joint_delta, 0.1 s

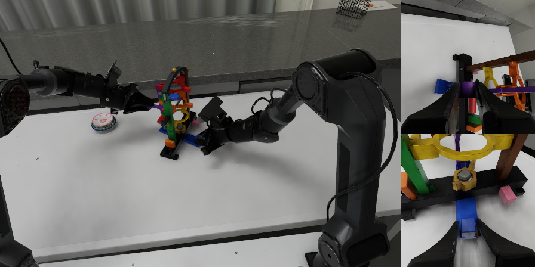R joints 15 115 -47 -60 -36 30, 380 -62 26, 46 64 -62, 81 -59 0, 16. L joints -5 122 -88 -73 58 47, 459 83 107, 27 -80 -53, -31 -59 74, 20. Camera -172 -31 582, 72 -4 -70, -9 -99 -4

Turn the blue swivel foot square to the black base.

R471513471399476546484 L499498505498496504480
